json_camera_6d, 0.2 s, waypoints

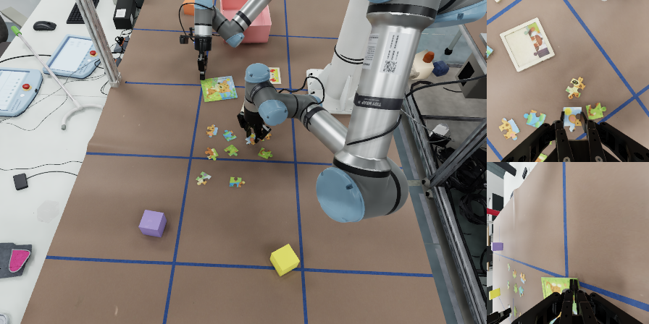R -184 -381 1466, -6 93 35, 5 -35 94, 5. L 37 -95 1245, -2 56 83, 78 52 -34, 39. Camera 1017, 2 -56 -82
{"right": {"position": [-0.184, -0.381, 1.466], "rotation": [-0.997, -0.075, 0.026, 0.050, -0.348, 0.936], "gripper": 0.005}, "left": {"position": [0.037, -0.095, 1.245], "rotation": [0.624, -0.638, 0.451, 0.781, 0.524, -0.340], "gripper": 0.039}}

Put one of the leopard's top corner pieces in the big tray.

{"right": {"position": [-0.182, -0.381, 1.469], "rotation": [-0.997, -0.073, 0.029, 0.053, -0.351, 0.935], "gripper": 0.005}, "left": {"position": [0.001, -0.190, 1.308], "rotation": [0.789, -0.498, 0.359, 0.613, 0.658, -0.436], "gripper": 0.028}}
